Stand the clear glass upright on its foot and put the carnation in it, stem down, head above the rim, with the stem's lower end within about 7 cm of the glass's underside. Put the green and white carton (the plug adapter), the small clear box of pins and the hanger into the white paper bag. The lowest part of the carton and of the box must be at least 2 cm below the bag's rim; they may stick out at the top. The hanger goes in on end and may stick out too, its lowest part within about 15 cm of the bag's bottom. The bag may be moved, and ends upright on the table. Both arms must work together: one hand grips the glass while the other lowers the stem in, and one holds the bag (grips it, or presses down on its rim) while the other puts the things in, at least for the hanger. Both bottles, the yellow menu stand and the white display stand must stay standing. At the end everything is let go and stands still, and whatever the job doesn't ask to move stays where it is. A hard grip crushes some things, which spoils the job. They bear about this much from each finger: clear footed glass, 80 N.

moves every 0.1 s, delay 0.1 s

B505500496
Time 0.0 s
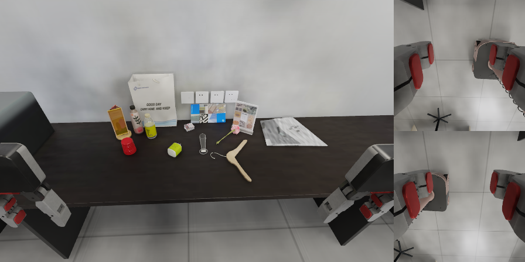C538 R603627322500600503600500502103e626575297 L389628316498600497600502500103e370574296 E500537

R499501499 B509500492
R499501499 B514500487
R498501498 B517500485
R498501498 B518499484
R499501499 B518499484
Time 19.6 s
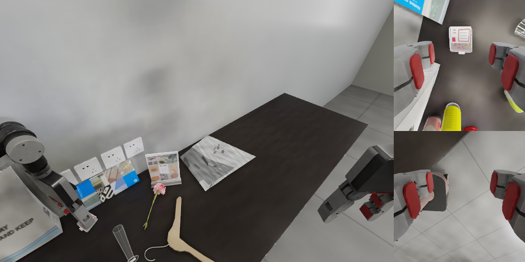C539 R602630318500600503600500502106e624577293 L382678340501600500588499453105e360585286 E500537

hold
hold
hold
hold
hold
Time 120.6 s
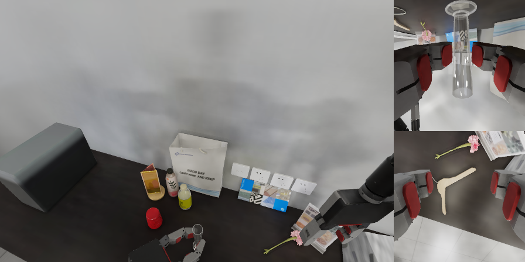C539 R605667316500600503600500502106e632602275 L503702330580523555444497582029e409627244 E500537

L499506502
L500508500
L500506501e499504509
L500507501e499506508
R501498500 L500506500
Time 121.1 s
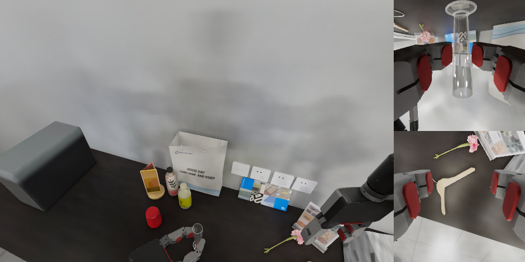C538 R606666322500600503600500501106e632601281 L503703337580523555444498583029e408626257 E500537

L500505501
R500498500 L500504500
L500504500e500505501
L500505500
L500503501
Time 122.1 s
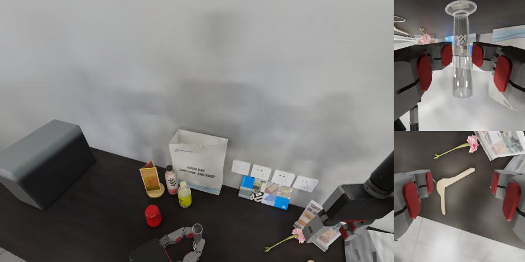C538 R606662320500600503600500502106e632599282 L503703334579523556443498582029e409625254 E500537

L500503500
L500503500
L500503500
L500503500e501505500
L500504500
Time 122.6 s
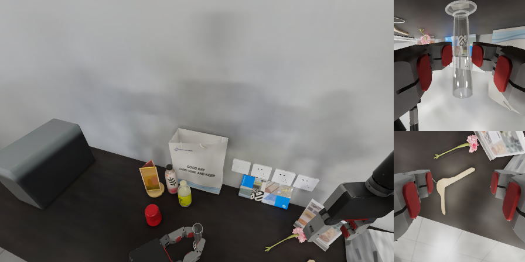C538 R606660320500600503600500502106e632598283 L503703334579523556443498582029e409625254 E500537

L500502500
hold
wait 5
L500502500
L500503500
L500504500
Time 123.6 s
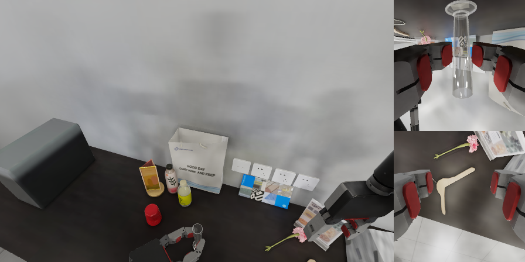C538 R605654316500600503600500501106e631593279 L502698331580523556443497582029e408620252 E500537

L500503500
L500502500
L500503500
L500503500
L500503500
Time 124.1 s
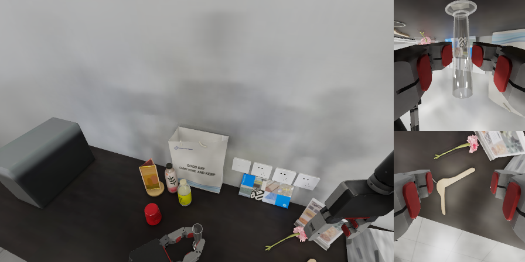C538 R605653316500600503600500501106e630592279 L502698331580523556443497582029e408620252 E500537

L500502500
L500503500
L500503500
L500502500
L500502500
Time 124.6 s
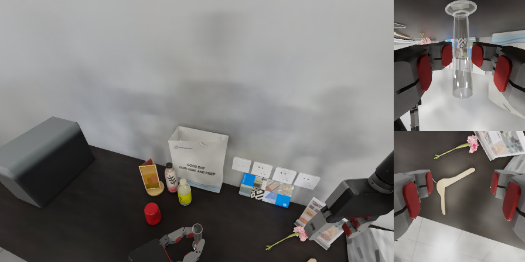C538 R610658316500600503600500502106e635598280 L506704330580523556443497582029e412626251 E500537

L500502500
L500503500
L500502500
hold
L500502500
L500503500
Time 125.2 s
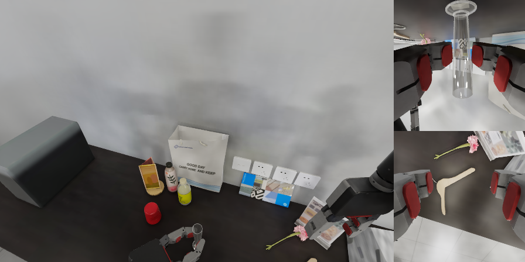C538 R610657316500600503600500502106e635597280 L506704330580523556443497582029e412626251 E500537

L500503500
L501501500
L500502500
hold
L500503500
L500503500
L500503500
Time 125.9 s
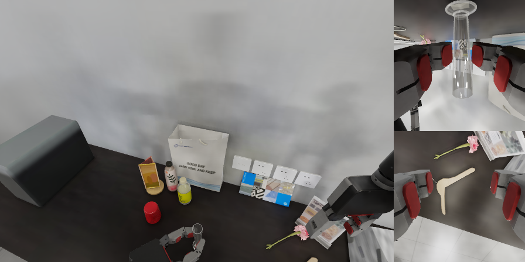C538 R606653321500600503600500503106e631594287 L502701335579523557442497582029e409624254 E500537

L500502500
L500503500
L500504500
L500504500
L500503500
L500502500
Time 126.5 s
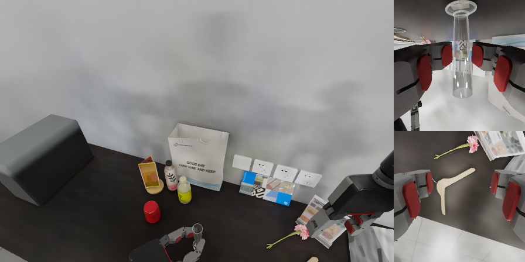C538 R606652321500600503600500503106e631593287 L502701335579523557442497582029e409623254 E500537

L500503500
L500503500
L500503500
L500503500
L500504500
L500500500
hold
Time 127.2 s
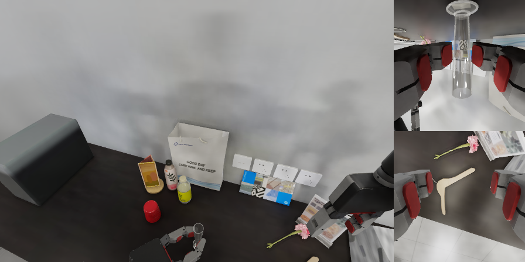C539 R608653318500600503600500502106e632595284 L505703333580522556443497582029e411626253 E500537

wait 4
R497502501499503501500e500501500
R491509505498510503500e499502500
R484518510497519504500e497504500
R480527515495528505500e496505500
R480535520494534505500e495505500
R486542524494538504500e494506500
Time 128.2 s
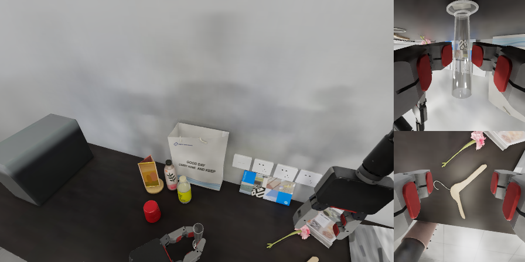C538 R599663325491600498592507461106e631596284 L505703333580522556443497582029e411626253 E500537

R494548527494540502500e494506500
R503552526495540499500e494506500
R512552523497537497500e494506500
R518549519498532496500e494506499
R521543514498527495500e494504500
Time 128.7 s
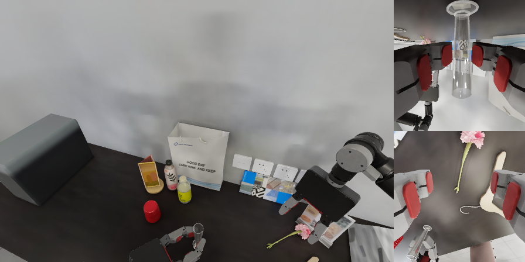C538 R601689339491600499544503410106e628599284 L505703333580522556443497582029e411626253 E500537

R518533509499520496500e496503501
R511519504500511498500e498502500
R505507501500504499500e499501500
R501502500
hold
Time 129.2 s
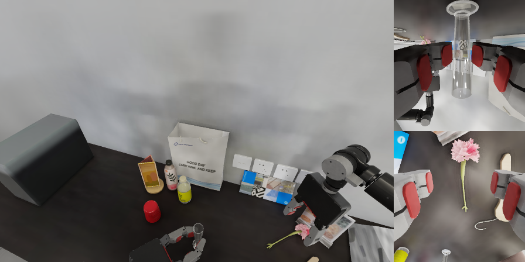C538 R607698341494600499525501403106e627601284 L505703333580522556443497582029e411626253 E500537

hold
hold
R502504500500500500460
R503508500500500500460
R503509500499500501480
R503509499499500501473
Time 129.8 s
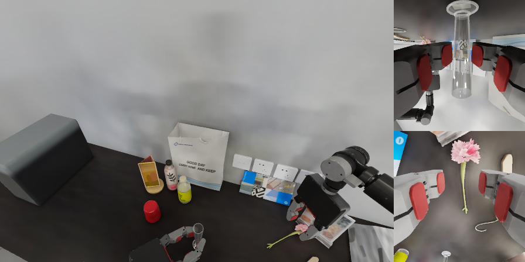C538 R608701341495600499525500403029e627601283 L505703333580522556443497582029e411626253 E500537

R504508499500501500510
R501509500
R499510500
R500509500
R500508500
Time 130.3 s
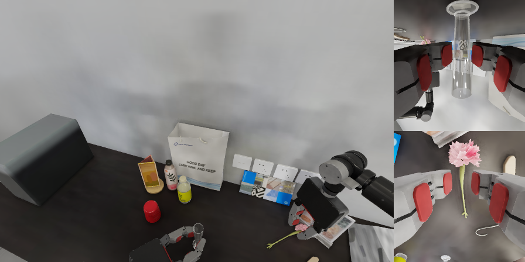C538 R608705341494600499524500403038e626601283 L505703333580522556443497582029e411626253 E500537

R499507499
R499506499
R499506500
R500506500
R500505500
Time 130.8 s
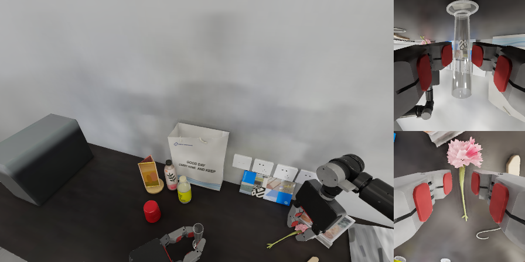C538 R608709341494600499524500403041e625602283 L505703333580522556443497582029e411626253 E500537

R500504500
R500504500
R499504499
R499504499
R500503500
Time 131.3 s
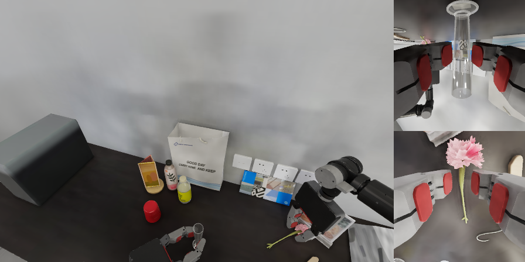C538 R608710341494600499524500403038e625603283 L505703333580522556443497582029e411626253 E500537

R500503500
R500503500
R500503500
R500503500
R499502500
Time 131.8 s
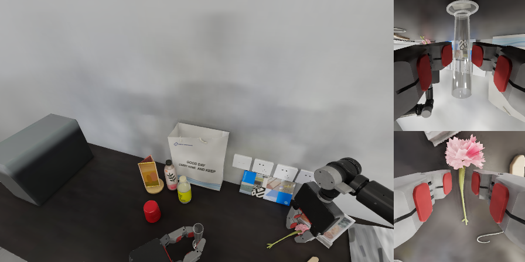C538 R608712341494600499524500403041e624603283 L505703333580522556443497582029e411626253 E500537

R499502500
R500503500
R500503500
R500503500
R500502500
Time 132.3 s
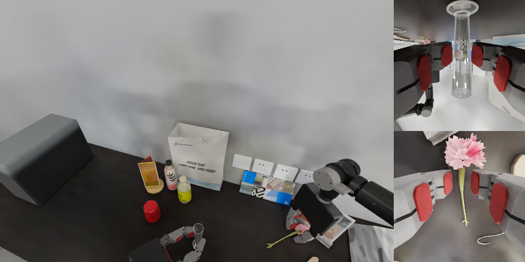C538 R608713341494600499524500403039e624603283 L505703333580522556443497582029e411626253 E500537

hold
hold
hold
hold
hold
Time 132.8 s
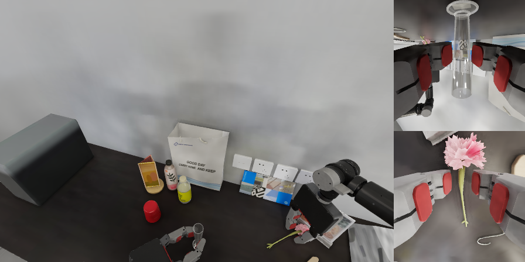C538 R608713341494600499524500403041e624603283 L505703333580522556443497582029e411626253 E500537

hold
hold
hold
R500501499
R500502500
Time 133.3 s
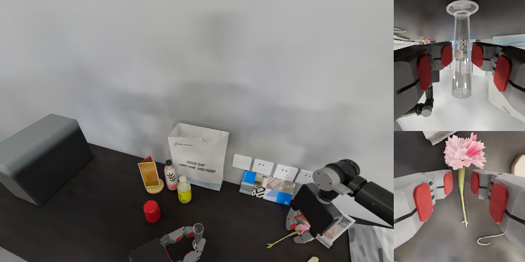C538 R608713341494600499524500403040e624603283 L505703333580522556443497582029e411626253 E500537

R500502500
R500502499
R499502500
hold
R500502500
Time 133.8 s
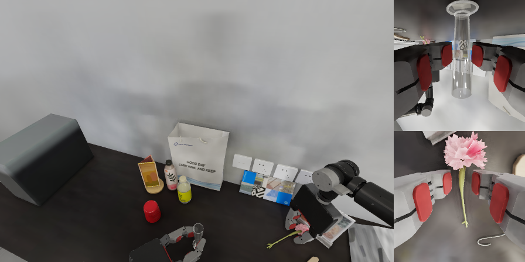C538 R607714341494600499524500403039e623603283 L505703333580522556443497582029e411626253 E500537

hold
hold
R500501500
R500502500
R500502500
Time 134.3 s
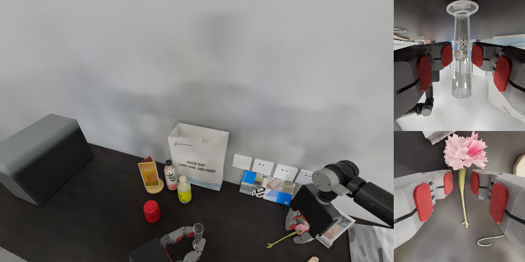C538 R608715341494600499524500403041e623603283 L505703333580522556443497582029e411626253 E500537

R500502500
R500502500
hold
R500502500
R500502500
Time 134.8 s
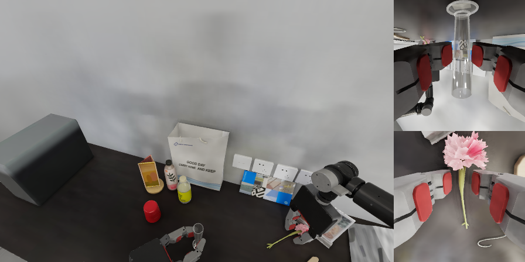C538 R608715341494600499524500403039e623603283 L505703333580522556443497582029e411626253 E500537

R499502500
R499502500
R500502500
hold
R500502500
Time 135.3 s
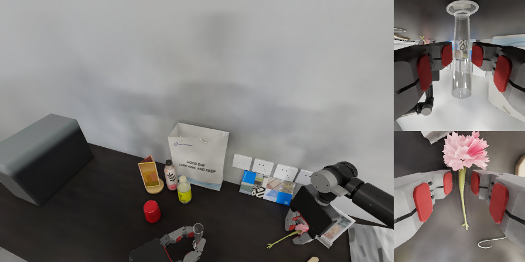C538 R607716341494600499524500403041e623603283 L505703333580522556443497582029e411626253 E500537

R500502500
hold
R500502500
R500502500
R500502500
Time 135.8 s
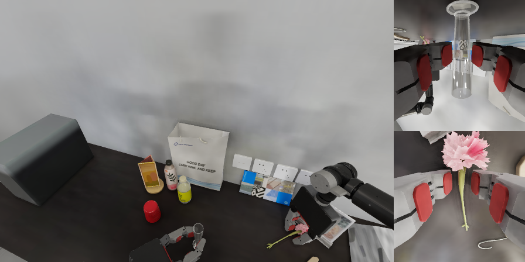C538 R607717341494600499524500403038e622603283 L505703333580522556443497582029e411626253 E500537

R499502500
R500502500
R500502500
R500502500
R500502500
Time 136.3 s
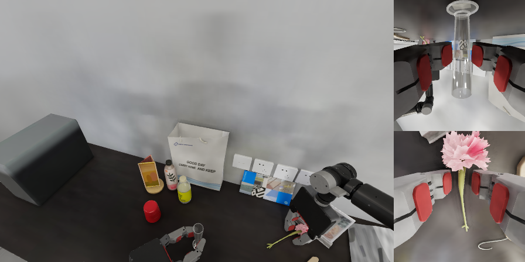C538 R607717341494600499524500403041e622603283 L505703333580522556443497582029e411626253 E500537

R500503500
R500503500
hold
R500502500
R500500500
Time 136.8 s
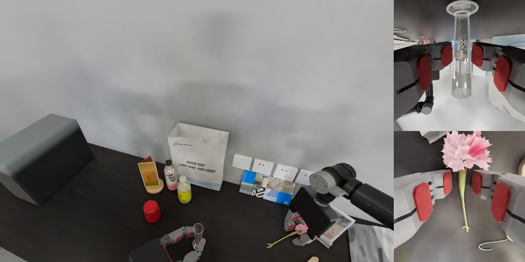C538 R607717341494600499524501403041e622603284 L505703333580522556443497582029e411626253 E500537

R500500500
hold
hold
hold
hold
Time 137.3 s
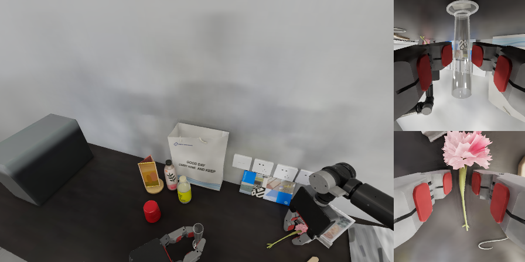C538 R607717341494600499524500403038e622603283 L505703333580522556443497582029e411626253 E500537

hold
hold
hold
hold
hold
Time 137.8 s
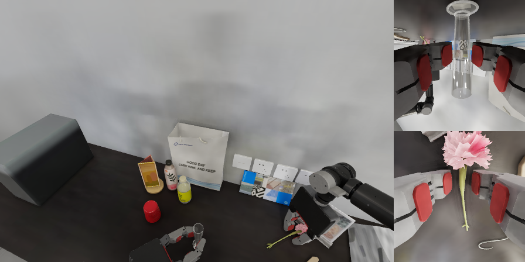C538 R607717341494600499524500403041e622603283 L505703333580522556443497582029e411626253 E500537

R500496500
R500492500
R501495501
hold
hold
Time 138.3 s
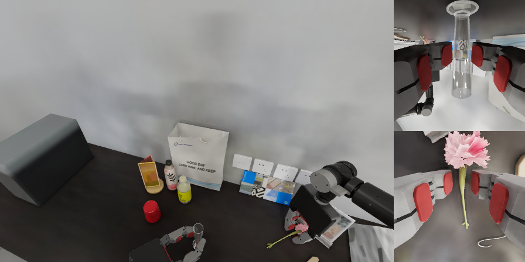C538 R607715341494600499525500403040e623603283 L505703333580522556443497582029e411626253 E500537

hold
hold
hold
R499500500500500501472
R500500500500500501468
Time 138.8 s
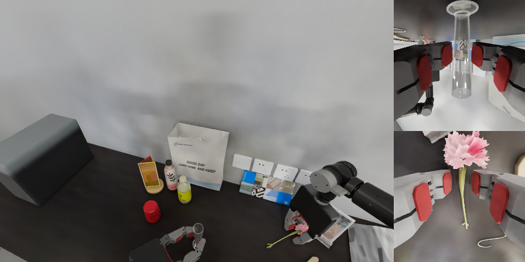C538 R607715341494600499525500403013e623603283 L505703333580522556443497582029e411626253 E500537

hold
R500501500500500500506
hold
hold
hold
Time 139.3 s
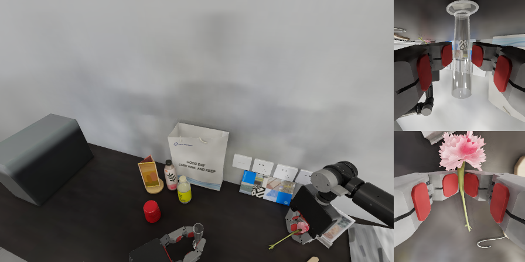C538 R608715341494600499525500403008e623603283 L505703333580522556443497582029e411626253 E500537

hold
R499499500
R500498499
R498485498
R497472498
R492463495
R487458491
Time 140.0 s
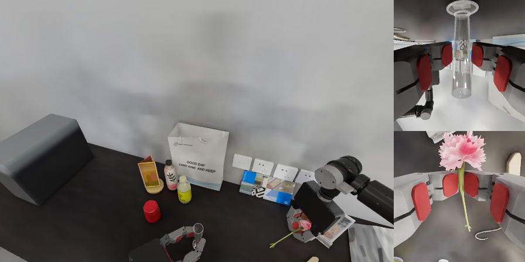C538 R606705340494600499525500403008e625603283 L505703333580522556443497582029e411626253 E500537

R486457490
R486458491
R486458490
R485457490
R491475496
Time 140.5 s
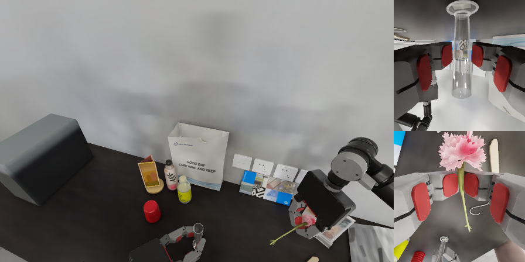C539 R599682333494600498524500403008e627601283 L505703333580522556443497582029e411626253 E500537

R497494501
hold
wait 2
R499502502501499500500e500501499
R498506508503497500500e501504497
R497511515507493500500e502508493
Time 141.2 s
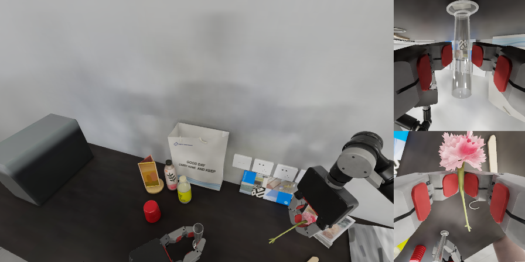C539 R597681335493600501526503404008e627602282 L505703333580522556443497582029e411626253 E500537

R495515521510490500500e503513488
R491518525512487500500e504515485
R486517529515483499500e505517482
R481515530518479499500e506518478
R473511529519477499500e507519475
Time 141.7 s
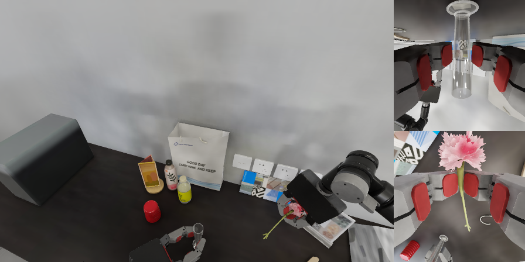C539 R590689350490596525553527419008e629609275 L505703333580522556443497582029e411626253 E500537

R466506525520475499500e506518474
R457498520522472499500e507518471
R449490512522471499500e507517469
R442483503523471500500e506515469
R438475495523472501500e507513468
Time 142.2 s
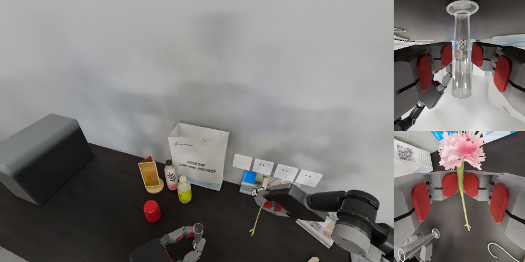C539 R565684361470579553583549473008e632617260 L505703333580522556443497582029e411626253 E500537

R437469485522473500500e506510470
R438463479522475501500e505508471
R442461474521478502500e506506471
R450461472519481503500e505504474
R458462472517484503500e505503477
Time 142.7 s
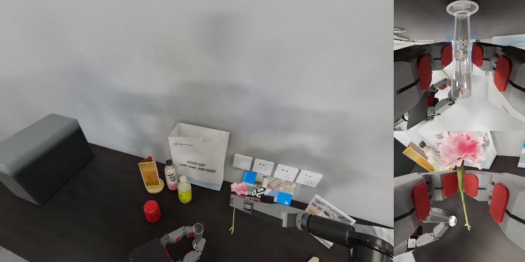C539 R534664351443554562581550531008e635621246 L505703333580522556443497582029e411626253 E500537

R468467475514488502500e503502482
R477476481510491502500e502501488
R487486488505495501500e501501493
R496495495e500500497
hold
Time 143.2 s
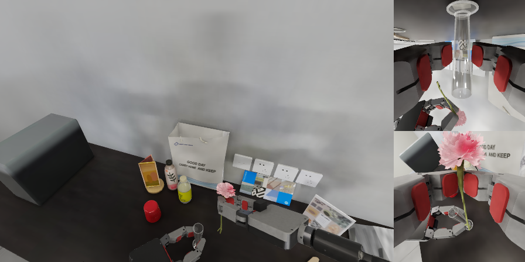C539 R524652343433543561574545550008e636622240 L505703333580522556443497582029e411626253 E500537

hold
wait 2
R498499501501500501500e500500499
R494496504504498501500e500500501
R490492507507497501500e500500504
R486488509510495501500e500499507
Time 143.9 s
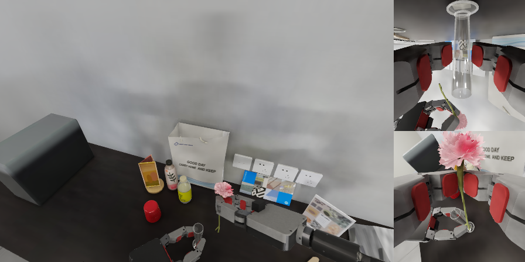C539 R521650344430538561572544554008e636622241 L505703333580522556443497582029e411626253 E500537

R482487508512493501500e500499509
R480486505513492501500e500498511
R478488500513490501500e500498511
R478491494513488500500e500498512
R479494488512487500500e500497512
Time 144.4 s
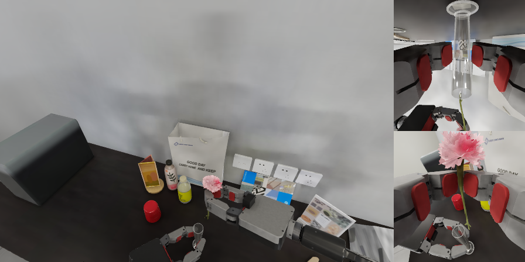C539 R509643344419522555559530575008e636621245 L505703333580522556443497582029e411626253 E500537

R481497483511487500500e500497511
R485501481509487500500e500498510
R488504480507488500500e500498509
R492506482506490500500e500498507
R495505485504493500500e500498505
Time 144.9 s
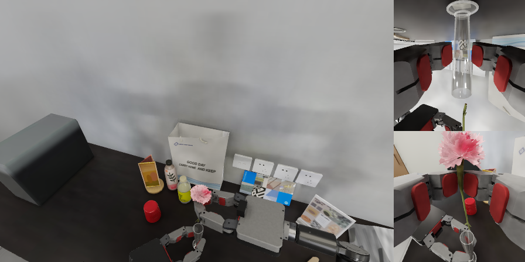C539 R501643333408514538540516590008e636619250 L505703333580522556443497582029e411626253 E500537

R498503492502496500500e500499503
R499501497e500500502
hold
hold
hold
